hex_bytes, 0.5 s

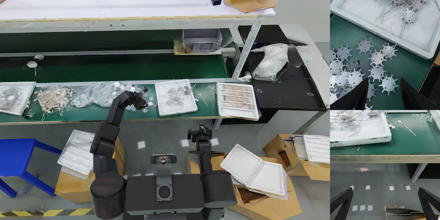R 206 1076 591, -4 40 92, 100 1 4, 99. L -135 1012 743, 49 79 36, 58 0 -81, 47. Camera 1083, 0 83 56, 100 0 0

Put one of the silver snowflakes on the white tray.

80080080080080080002B8A07809067B973282A860
